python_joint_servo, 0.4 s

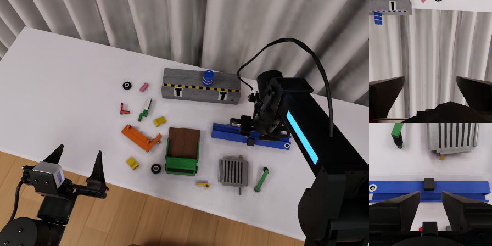R joints 12 135 107 -63 0 11, 430 -150 78, -4 1 -100, -3 100 1, 33. L joints -1 4 0 0 -2 0, 249 258 244, 99 3 -10, -3 100 -1, 84. Camera 149 6 763, 38 7 -92, 20 -98 0
right.servo_j([0.207, 2.364, 1.861, -1.106, 0.003, 0.189])
right.gripper.move(0.033)
left.servo_j([-0.021, 0.076, 0.000, -0.006, -0.036, -0.007])
left.gripper.move(0.084)

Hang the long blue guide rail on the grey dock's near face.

right.servo_j([0.207, 2.377, 1.868, -1.111, 0.007, 0.189])
right.gripper.move(0.032)
